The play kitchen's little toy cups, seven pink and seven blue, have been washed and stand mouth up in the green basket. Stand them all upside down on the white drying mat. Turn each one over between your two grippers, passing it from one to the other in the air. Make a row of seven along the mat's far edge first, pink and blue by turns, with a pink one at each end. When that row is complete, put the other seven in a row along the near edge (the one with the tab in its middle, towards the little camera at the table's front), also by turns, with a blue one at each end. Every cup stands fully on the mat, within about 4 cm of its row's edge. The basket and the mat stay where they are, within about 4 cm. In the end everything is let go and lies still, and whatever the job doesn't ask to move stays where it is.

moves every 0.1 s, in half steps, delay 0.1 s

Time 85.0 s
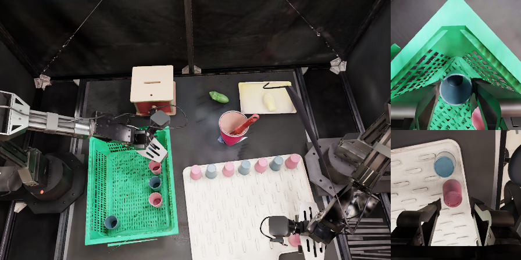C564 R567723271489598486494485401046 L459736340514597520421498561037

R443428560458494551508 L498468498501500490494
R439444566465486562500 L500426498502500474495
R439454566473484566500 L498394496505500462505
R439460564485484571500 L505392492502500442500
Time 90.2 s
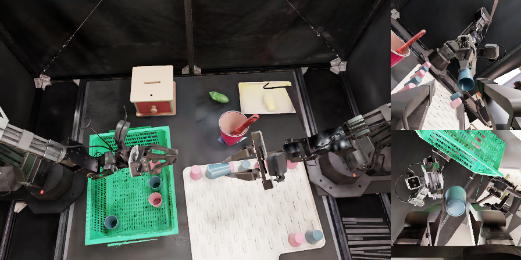C564 R517694306406525479530541414031 L480689316599504511490578562052

R588548416463488429500 L466522475481518543500
R582540418471490430500 L466524475483516543500
R576532421479496430500 L470524474487514545500
R572532427487498431500 L476516472491512545500
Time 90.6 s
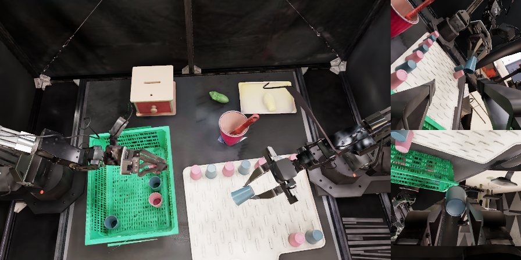C564 R533702292426558466544503410031 L473693311595530497477580555052

R567532431499500432500 L478516472498510550500
R563536432503504428500 L478514470500508552500
R563536434513506429500 L478516466504508554500
R561538438521508431500 L481516464508506557500
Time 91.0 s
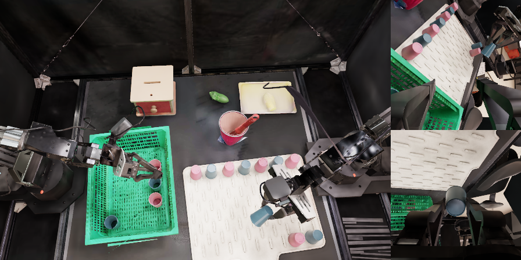C564 R544708281456584469537485408031 L469695306581557492456570556052

R563548436531506436500 L482520467516504559500
R565558437536502443500 L482526467520502562500
R550576452535496454500 L486530471520502554500
R532590470533494464500 L490532477519500545500
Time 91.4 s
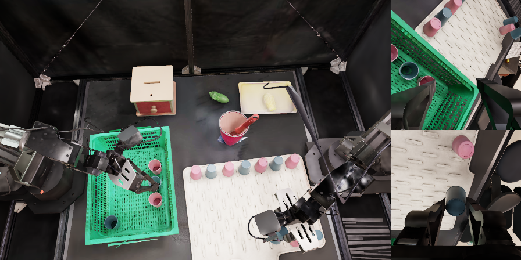C564 R555720270491599490530493405031 L465700299554584498436542564052

R513576489524496476500 L495530486514500531500
R506554494515498485500 L501526492509498521500
R504526498509500493500 L504516498505498510500
R502510498 L506506498
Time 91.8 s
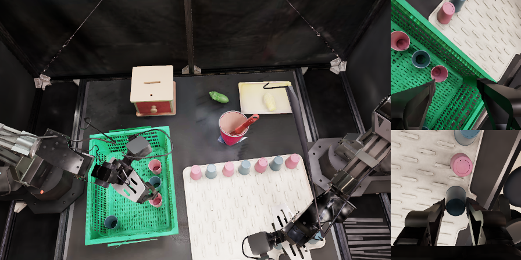C564 R556729269501600499530499405031 L464704298544590502432532566052

L506502498
L506502498
L506502498
L506502498
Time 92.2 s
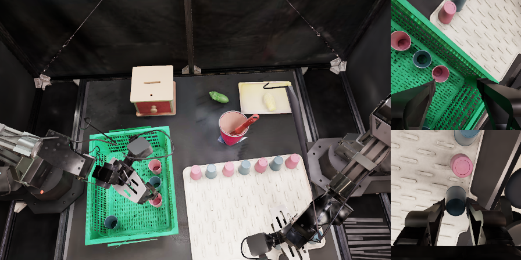C564 R556729269501600499530499405031 L464704298544590503432531566052

L504500498
L504500498
hold
hold
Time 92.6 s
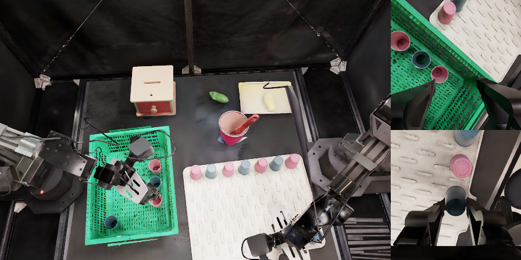C564 R557729269501600500530499405031 L464704298543590503431531566052

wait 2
R500508500502500498500 L500516500500500506500
R500518498504500496500 L500532502503500510500
R502526500506500494500 L498572502506500523500
R500528500506500494500 L496606502510500533500
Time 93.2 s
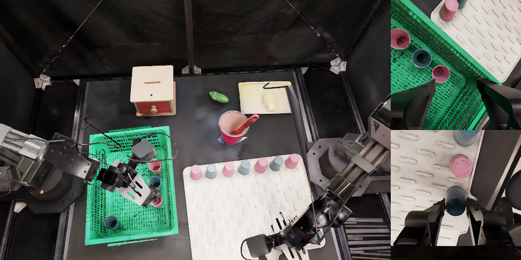C564 R557732269503600502530501405031 L464713297535594506429522567052

R500524500504500496500 L496616504511500537500
R500520500504500496500 L496608502511500535500
R500512500502500498514 L498582502508500525500
R500508500 L496560502505500518500
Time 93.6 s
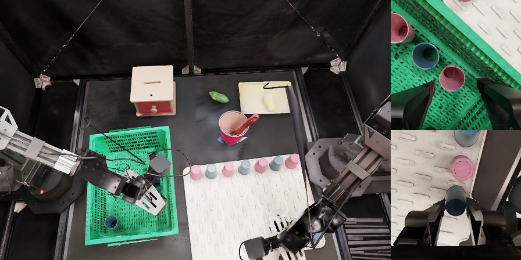C564 R557735269505600504531502405035 L464730297517598512426505568052

R500504500500500498511 L498540504503498512500
L498528502501500508500
R500488502498500502500 L498514502502500504489
R500474502494500506500 L500506502500500502489
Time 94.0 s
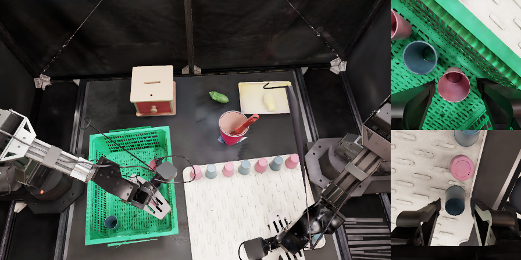C564 R556734268505600504531502405045 L464736297511598514426499568045

R491438511483500517500 L500500502500500500483
R484412521474502526500 L498498502500498500489
R471414544467498540507 L498480502498498494493
R459424561462496549507 L498460502497500490493
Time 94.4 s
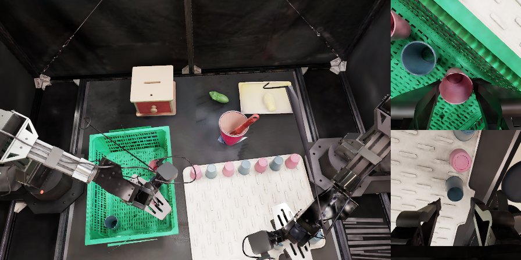C564 R553720271486598486532492406050 L465735297513598513426500568039

R453442569466492560500 L500416502490500471493
R453452571469490566500 L498384504483500459490
R453458569479490569500 L505386510474502440490
R451462571485492569500 L511404519469502428490
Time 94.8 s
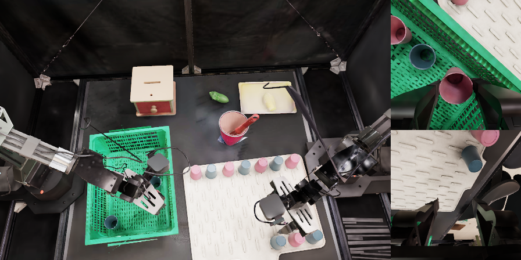C564 R544710282451581467544490411052 L466716297540592501432529567039

R449466572495494570500 L520420532472500420490
R446466576501500572500 L521430538476498418490
R444466578511504571500 L529436544484496417490
R442466582519506570500 L534438553492490417490
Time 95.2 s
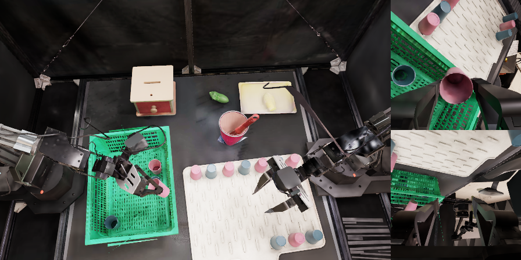C564 R533702294421551466546513412052 L471703303580560491457567560039

R438468586531510568500 L538446557502486422490
R433468587537514567500 L540448561509482426490
R431474591540520559500 L543456563517476433490
R429474593544522557500 L547462566523474437490
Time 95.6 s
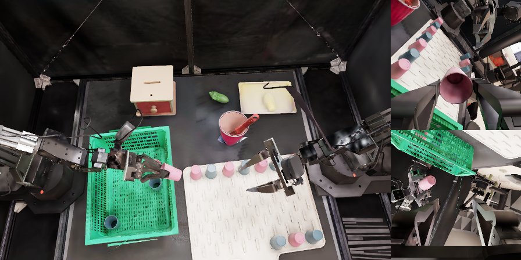C564 R523694306405523477531546417052 L478693311597523499482578560039

R421476588541524547500 L553468564526470444490
R416478584535526539500 L560472563528468450490
R425484559522520524500 L555478546521476465490
R439488540511514513500 L546486531512484479490
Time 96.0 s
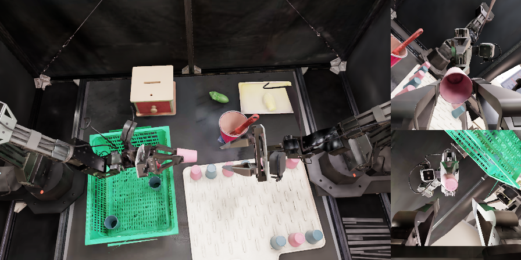C564 R509689319400502493507569428052 L489689319599492515495572569039

R464498519502506504500 L524494522507490490490
R483502515 L507496517504494496490
R493502512 L499498512
R497504510 L497498512
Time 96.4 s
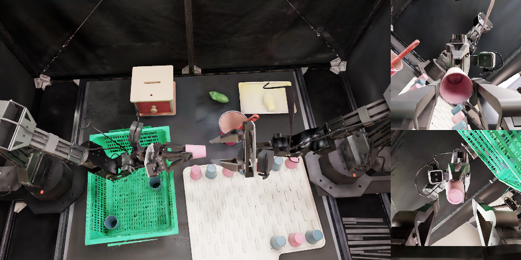C564 R504689321400500494504570429052 L492688320598489518496571570039

R497504508 L497498512
R497504508 L497498510
R497504508 L497498510
R500502506 L498500504
